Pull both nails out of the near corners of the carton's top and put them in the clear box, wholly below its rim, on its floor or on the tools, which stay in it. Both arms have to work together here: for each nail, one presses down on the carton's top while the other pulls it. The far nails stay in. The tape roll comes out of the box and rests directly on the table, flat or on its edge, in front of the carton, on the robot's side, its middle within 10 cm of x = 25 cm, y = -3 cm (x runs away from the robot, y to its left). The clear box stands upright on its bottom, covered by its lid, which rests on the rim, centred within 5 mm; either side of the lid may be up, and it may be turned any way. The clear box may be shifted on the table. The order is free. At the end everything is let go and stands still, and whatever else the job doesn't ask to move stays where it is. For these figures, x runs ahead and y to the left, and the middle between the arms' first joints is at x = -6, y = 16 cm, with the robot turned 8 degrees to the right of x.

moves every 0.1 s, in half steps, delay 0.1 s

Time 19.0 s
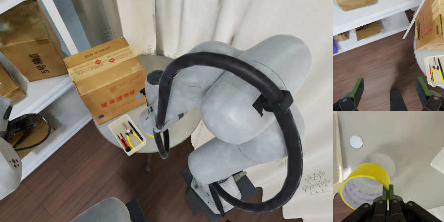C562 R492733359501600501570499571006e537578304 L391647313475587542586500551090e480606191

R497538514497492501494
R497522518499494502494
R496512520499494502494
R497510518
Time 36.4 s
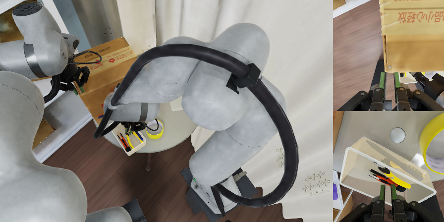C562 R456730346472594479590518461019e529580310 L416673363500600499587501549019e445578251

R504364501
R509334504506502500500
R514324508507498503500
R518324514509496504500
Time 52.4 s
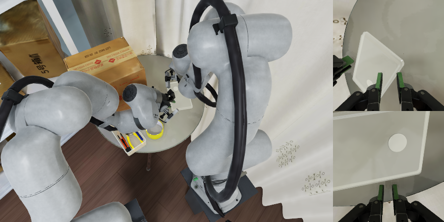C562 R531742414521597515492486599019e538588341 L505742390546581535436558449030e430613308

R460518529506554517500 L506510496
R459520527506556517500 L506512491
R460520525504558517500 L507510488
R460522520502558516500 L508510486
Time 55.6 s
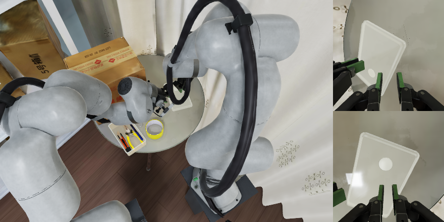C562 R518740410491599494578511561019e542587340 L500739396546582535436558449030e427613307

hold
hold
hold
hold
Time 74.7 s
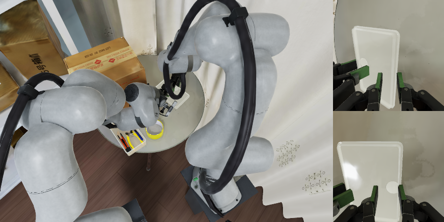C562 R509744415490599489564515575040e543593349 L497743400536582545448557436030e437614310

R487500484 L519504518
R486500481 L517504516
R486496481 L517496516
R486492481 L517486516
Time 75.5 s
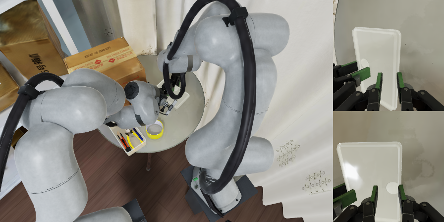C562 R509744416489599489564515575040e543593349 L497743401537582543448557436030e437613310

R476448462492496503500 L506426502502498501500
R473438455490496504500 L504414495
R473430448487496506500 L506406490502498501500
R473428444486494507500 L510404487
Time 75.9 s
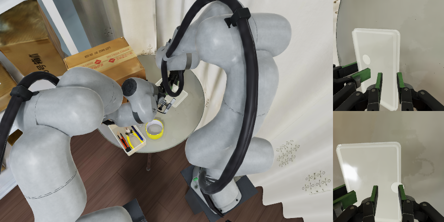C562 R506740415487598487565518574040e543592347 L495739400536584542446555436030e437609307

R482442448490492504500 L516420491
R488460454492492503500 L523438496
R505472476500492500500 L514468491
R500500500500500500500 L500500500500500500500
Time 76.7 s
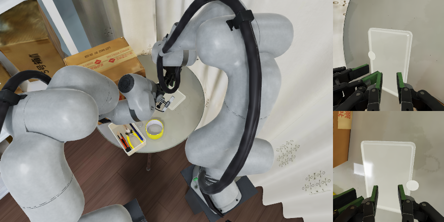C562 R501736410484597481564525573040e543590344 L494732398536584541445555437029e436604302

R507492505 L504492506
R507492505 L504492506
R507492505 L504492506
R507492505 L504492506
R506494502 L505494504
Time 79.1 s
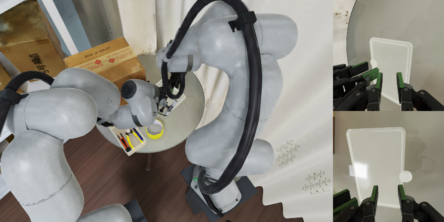C562 R508738409487598487567518572040e543589342 L498734395539581543445558440029e434607304

R535504503507502494500 L488530480
R529502507507500494500 L488526482
R524500510506500496500 L486522486
R520498510 L484518487
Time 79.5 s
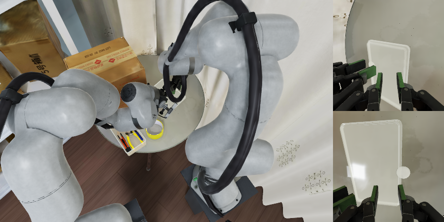C562 R510739408489599488568516571040e543588341 L499736395539581544445559441029e433608306

R519496512 L484516487
R516496513 L483516489
R516496513 L483516489
R515498510 L485514490
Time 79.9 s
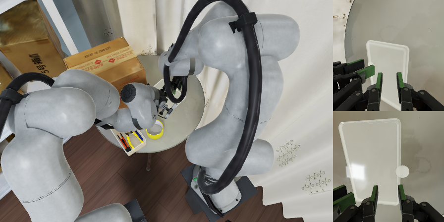C562 R511739408489599489568515572040e544588341 L498736394540581544445559441029e433609306

R510500508 L490510492
R503500503 L496506494
hold
hold
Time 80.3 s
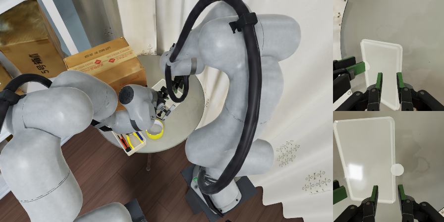C562 R513739409490599490568514572040e544588341 L496738393539581543445559441029e431609306

hold
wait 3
R494514504496500500500 L493512506497502501500
R486526507492500503500 L488526508
R484532507492500503500 L487532510
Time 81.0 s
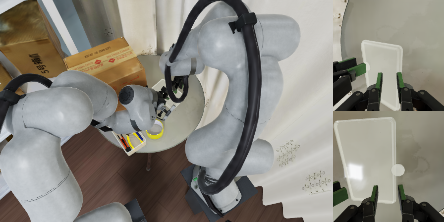C562 R513739409490599490568514572040e544588341 L497738393540581543445559441029e431610306

R484538507492500503500 L491536512
R484534502492500503500 L500528517
R483526500495500502500 L507520520
R480518496 L513512522
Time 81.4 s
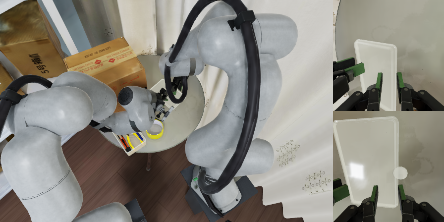C562 R512742408489599488568516572040e544589343 L495742393540581542444558441029e430612308

R477512493 L516508524
R482510486497500503500 L518508509
R490510477496498505500 L517508494
R498510467495498507500 L514508480
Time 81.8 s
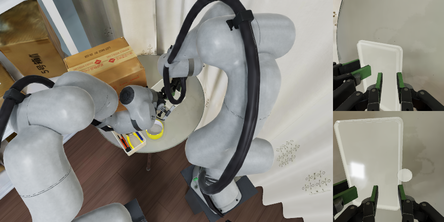C562 R510742407490599487568516572040e543590344 L497742395540581543444559441029e431613309

R500510457493498506500 L514508471497498501500
R501508449493498508500 L516506465
R501506444493496508500 L516506459497496501500
R500504446494496509500 L516506461496496500500
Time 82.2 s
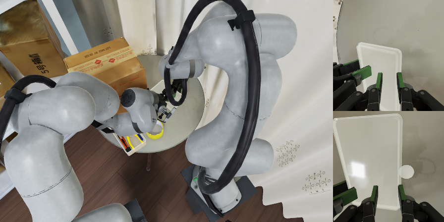C562 R512743405489598486568517571040e544589343 L499743392540581543444559442029e431613309

R498502450494494509500 L515506463495494502500
R503502467494494509500 L502504462493494501500
R506500485495496507500 L491504462493494501500
R497498501495496507500 L478504474493496501500
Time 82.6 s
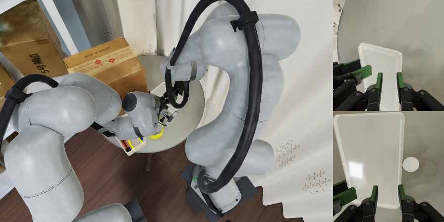C562 R513743401488598485567519571040e545589342 L500743387540581543444559442029e432612308

R488494513495496507500 L468498489496494500500
R486494514495496507500 L467494497497494501500
R481494516495496507500 L471492503
R477498514495496507500 L477492504
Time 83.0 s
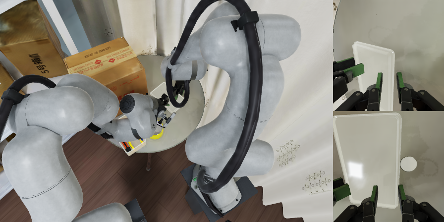C562 R513743403488598486568519571040e545589342 L497744387540581543445558440029e431612308

R473500513495496507500 L481492505
R471502512493496506500 L483494506
R470508510493496506500 L484498509
R470512510493498506500 L487502510
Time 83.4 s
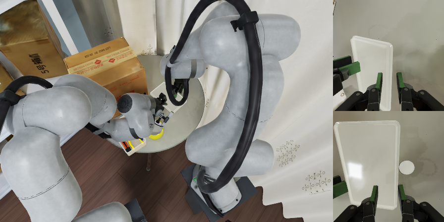C562 R512742405488598486567518572040e545589342 L494744388539581544446559440029e429612308

R475514507493498506500 L493502508
R479514504494498504500 L496502505
R483512504494498504500 L497502503
R483510504494500504500 L497504503
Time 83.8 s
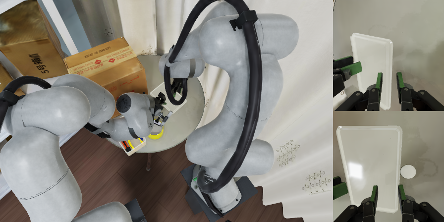C562 R510742405487598486566519572040e544589343 L493743388539581544446559440029e429612307

R485508505494500504500 L497502503
R488508504494500504500 L497502503
R488508504494500504500 L496502500
R490506503 L496500499
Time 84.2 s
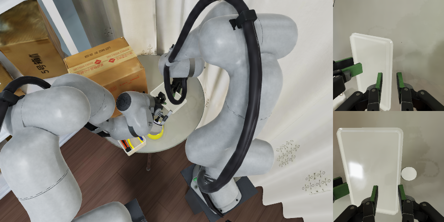C562 R509743405487598485566520572040e545590345 L493744389539582543445558440029e429612307

R493504501
hold
hold
R501498496
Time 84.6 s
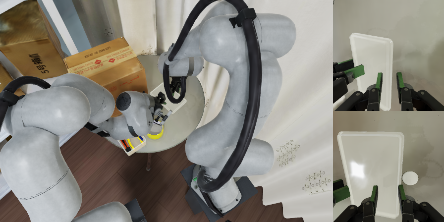C562 R508744406486598483566522572040e545591346 L493744389539582543445558440029e429612307

R501498496
R501498496
R501498496
R501498496
R501498496
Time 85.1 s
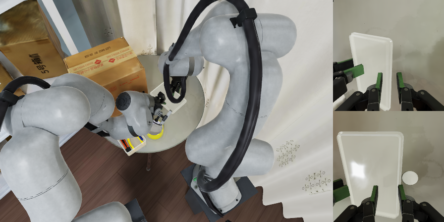C562 R508744406485597483566522572040e545591346 L493744389539582543445558440029e429612307

R501498496
R501498496
R501498496
R503498497
R503498497
R503498497
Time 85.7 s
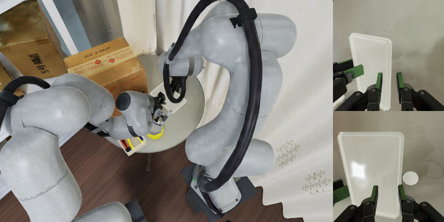C562 R508744406485597483566523572040e545591346 L493744389539582542445558440029e429612307

R503498497
R503498497
R507496503 L503498503
R512496509 L504494506
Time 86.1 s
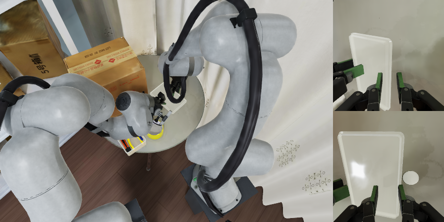C562 R509744406485597483566523572040e545591346 L493744388539582542445557440029e429612307

R511496511 L503494510
R506496511 L502494512
R499496514 L502498516
R491496516501500498500 L500500522498502499500
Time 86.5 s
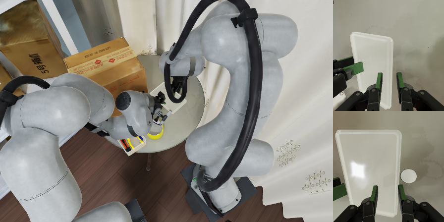C562 R510744406485597483566523572040e546591346 L492743389539582543444558440029e429611307

R487496521 L499500525
R487496521503502497500 L499502525
R485498522 L497504523
R485500522 L499508519
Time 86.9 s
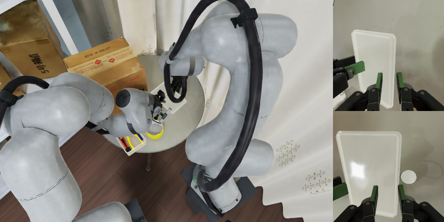C562 R509743406485597483566522572040e545591346 L492743391539582542444557440029e429611307

R487502521 L500510515
R492502520 L501508513
R492502520 L504508512
R494502521 L504508512
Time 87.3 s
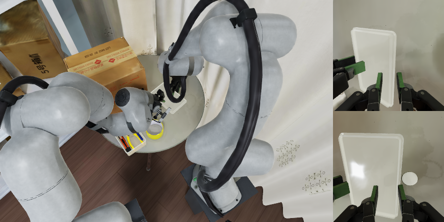C562 R508743406485597483565522573040e545591346 L492743391538582542444557440029e429611307

R494502521 L504508512
R495504517 L504508510
R499506513 L505508509
R501508507 L504508506
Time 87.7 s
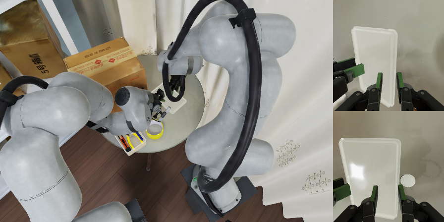C562 R507742409486598485567521572040e545591346 L492743393539582542444557440029e428612307

R501510503 L503506503
R502508501 L502504501
R500506500
hold
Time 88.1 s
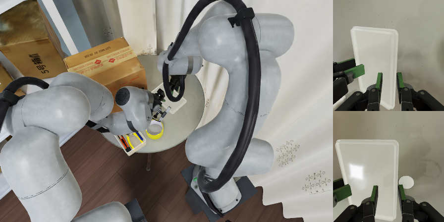C562 R507744409486598484567521571040e545592347 L492744393539582542444557440029e428613308

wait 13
R499498497 L502502501
R498496495
R493496491 L505504504
R489496485 L506502507
R489496485 L505502509
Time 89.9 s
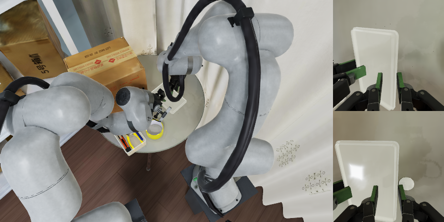C562 R507744409486598484567521572040e544592348 L493744393539582542444557440029e428613308

R488498480 L506502511
R489496478 L507502514
R490496477 L507502516
R490498477 L507502516
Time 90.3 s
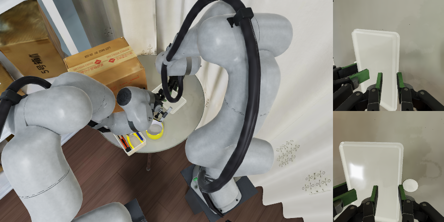C562 R505744408486598485566520572040e544592347 L493744393539582542443557441029e429613308

R489498474 L508502518
R490498472 L508502518
R490498472 L508502518
R490500472 L507502516
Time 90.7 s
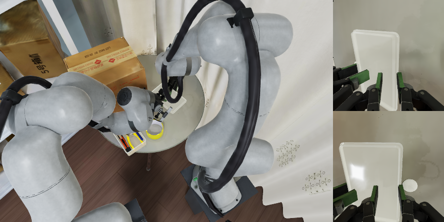C562 R505744409486598486566520572040e544592347 L494744393539582542443557441029e430613308

R490500472 L507502516
R490500472 L507502516
R490500472 L507502516
R490500472 L507502516
R490502472 L507502516
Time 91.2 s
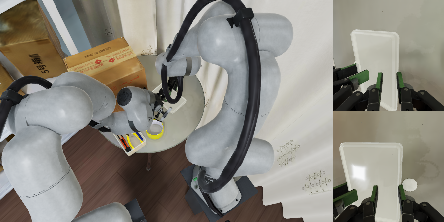C562 R505743409486598487567519572040e544591346 L494744393539582542443557441029e430613308

R490502472 L507502516
R490502472 L507502516
R490500472 L507496516
R488496471 L507488516
R488492471 L507480516
R488490471494500500500 L507472516
R489484468493500501500 L507462514
R490480466493500501500 L508452512
R490472460490502504500 L510442508
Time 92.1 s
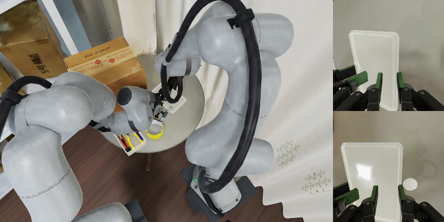C562 R505742409486598488566518573040e544590345 L493743393539582542443557441030e430612308

R493466454487502506500 L512432503
R493462448484500507500 L512428496498498499500
R492460445484498509500 L513424494
R490472449486496507500 L512434498
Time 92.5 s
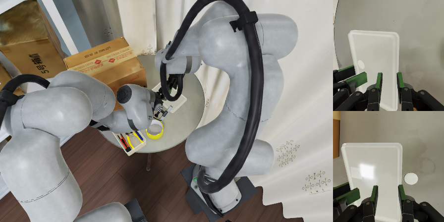C562 R505737407485598486568521570040e544588341 L494739392538583541442556441030e431608305

R488484454489496506500 L509446504
R488494459490496504500 L510458508497496497500
R487500462490496504500 L509466510498496495500
R488502465489496506500 L510468513500494496500
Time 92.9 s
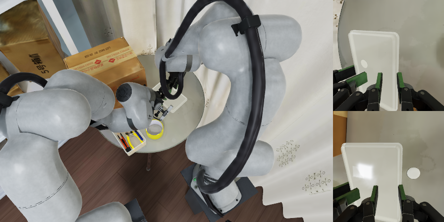C562 R505735406485598485568521570040e543587338 L494736390538583540441555441030e432605303

R487500467491496507500 L511468515500494496500
R487500467491496505500 L511468515500494496500
R487500469491496505500 L510466517500496496500
R488500470491496505500 L510466517500496496500
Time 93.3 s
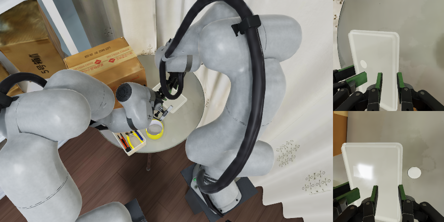C562 R505735405484598485568522570040e544586338 L493736390538584540441555441030e432605302

R499486454491496505500 L523452503
R507470438491498507500 L533436487
R518456423489498506500 L541424473500498496500
R522448412490500504500 L545414462501500496500
R506446399489500506500 L532414452
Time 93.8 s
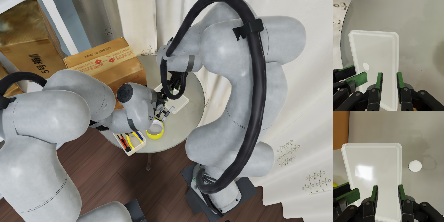C562 R509731401483597484569524569040e543584332 L497732386539583539441555441030e432601299

R488446390488500508500 L517416442501502498500
R466452381487500510500 L494424435501502498500
R448458376487502510500 L480432432501504498500
R452472399488500508500 L484446455
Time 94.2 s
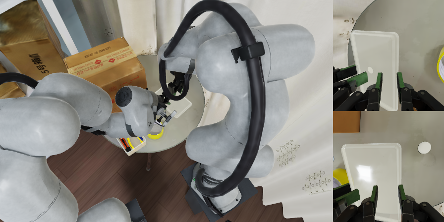C562 R509725392481596482570526566040e540580320 L497725377540583539440555442030e430596292

R444478398490500509500 L477456454501506498500
R438480398489502511500 L474462453503508499500
R443484411489502511500 L479466466503508499500
R434486407489502511500 L470470462503508499500
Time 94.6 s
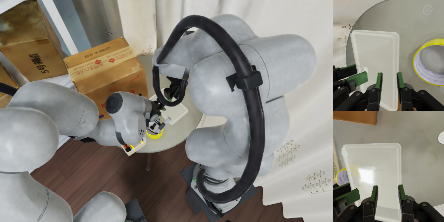C562 R503721381478596481572529563040e536578308 L491722366541583537439555443030e423591282

R426486406489504511500 L464472460505512498500
R431488414489504511500 L471474469505510498500
R423488413490504509500 L462476465506510496500
R416490413489506506500 L458478464504510495500
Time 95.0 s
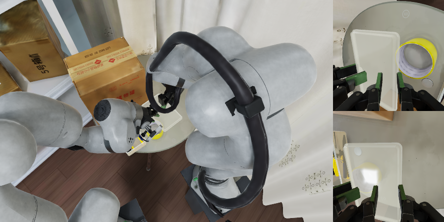C562 R497721373475595481573531561040e534578300 L484722359542584536436555446030e416590275

R426490425489506506500 L469478475505510493500
R418492426491504507500 L463480474506508491500
R411494426491504507500 L457480474506508491500
R424496437491504505500 L470478484506508491500
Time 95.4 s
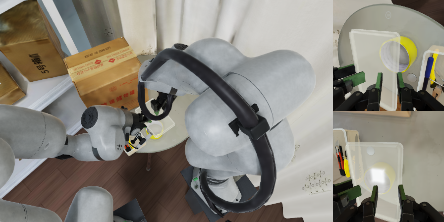C562 R489720365474595481574532559040e533578295 L475723352543584534434555448030e409590267

R416498436491504505500 L462478483506506491500
R409500438493504506500 L456476480506506490500
R397502433493504506500 L445478476506506490500
R388502429493502506500 L436478472508506490500
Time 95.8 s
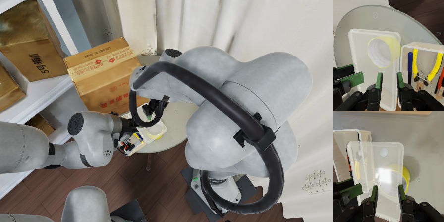C562 R481721360474595481575533557040e532579293 L467723347544583534434555449030e403592259

R411502443493502506500 L459476484508504490500
R412502450491502505500 L464476488508504490500e433544413
R415502455491502507500 L470476490506504491500e438546417
R411504458491502507500 L468480489506504491500e443550417
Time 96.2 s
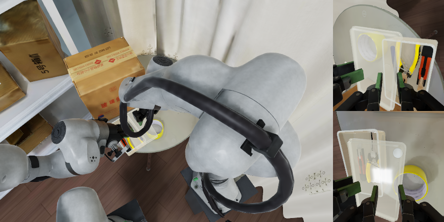C562 R472721353475595482576531557040e532579291 L457723341546582534433557452030e395596246

R420500464490502509500 L475480497504500491500
R423500467490502509500 L478482500504498491500
R426498468490502509500 L485482500503500493500
R426498468490502509500 L487484499502502494500
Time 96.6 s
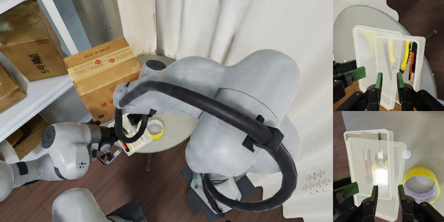C562 R468722351475595482577531556040e531579292 L452723339548581535435559452030e390600239

R428496469490502509500 L487484499504504495500e469540449
R430496470490500509500 L489484500504504495500e467542448
R431494473490500509500 L490484503504502495500
R431494473492502510500 L490484503502500494500
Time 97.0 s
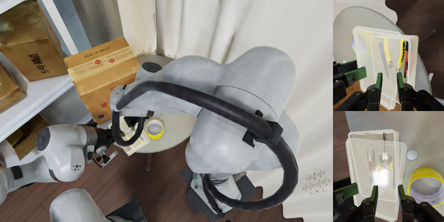C562 R464723349475595482577531556040e531579294 L449723337548580535434560454030e388602233

R431494473492502510500 L490484503
R437494475490502509500 L496484505e475538460
R442494477490500509500 L500484506e478534470
R446492478490500509500 L504484510
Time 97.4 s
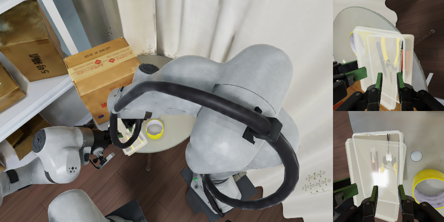C562 R462723348475595483577531556040e531579295 L447723336548580535434560455030e386605229

R447492481490500509500 L506484511500498494500
R450492480490500509500 L508484512
R450492480490500509500 L508484512
R450492480490500509500 L508484512
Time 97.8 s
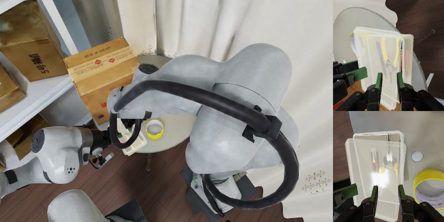C562 R462723348474595482577531556040e531579295 L447723336549580535434560455030e385607227

R450492480490500509500 L508484512
R450492480490500509500 L508484512
R449492482490498509500 L510486508501496496500
R447494483490498509500 L510486506501494496500
R446494485490496509500 L513488505501492496500
R444496489491494507500 L514488503501492496500
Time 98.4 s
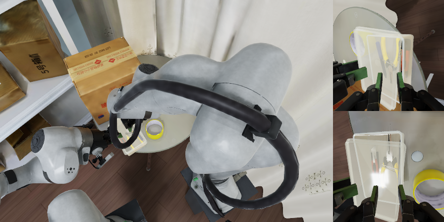C562 R462723348474595482577531556040e530579296 L446724336549580535435560454030e385607227

R445494487491494507500 L514488503501492496500e497504497
R447494487491494507500 L515486506503494497500
R449494486491496507500 L514486508503494497500
R451492487491496507500 L514484508503496497500
